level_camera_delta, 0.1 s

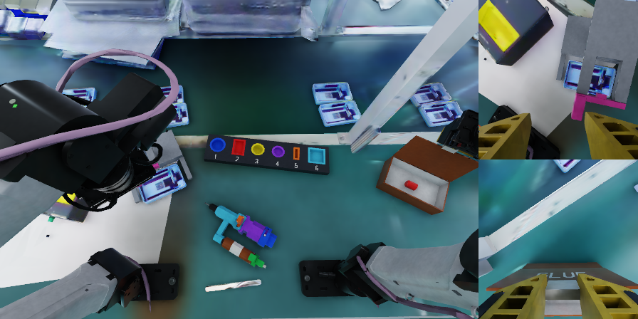R 460 452 241, 18 93 32, 86 1 -51, 26. L -209 393 142, -35 91 23, 77 14 62, 46. Camera 590, 0 91 41, 100 0 0

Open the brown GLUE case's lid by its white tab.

R511507513500501499497 L500500500500500500501
